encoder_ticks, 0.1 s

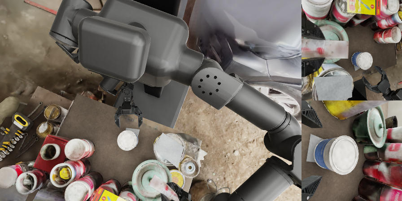R joints 9 -37 67 -119 -27 16 -49, 227 7 89, 72 33 -61, 43 -90 2, 106. L joints -56 79 -63 -104 23 9 -74, 390 297 294, -7 -51 -85, -99 12 0, 45. Camera 226 147 1069, -20 -9 -97, -42 91 0
2153,1631,2811,699,1735,2226,1495,106,1411,2947,1331,860,2311,2155,1210,45

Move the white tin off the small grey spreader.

2166,1647,2803,720,1751,2214,1494,106,1411,2947,1331,860,2311,2155,1210,27
